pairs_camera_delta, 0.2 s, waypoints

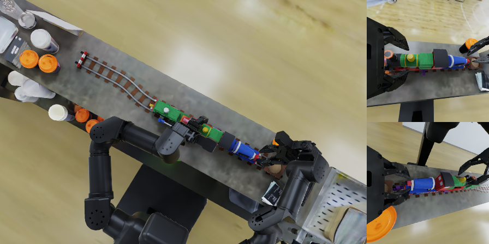R 352 158 1315, -58 16 80, 43 -77 47, 39. L 86 35 1317, 35 -2 94, -46 87 19, 70. Camera 1438, 0 -8 -100

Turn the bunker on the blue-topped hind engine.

R: position x=-20 y=-11 z=-10 rotation rx=+1.1 ry=+5.7 rz=-2.3 grip=+16 | L: position x=+0 y=+0 z=+0 rotation rx=+0.0 ry=+0.1 rz=+0.1
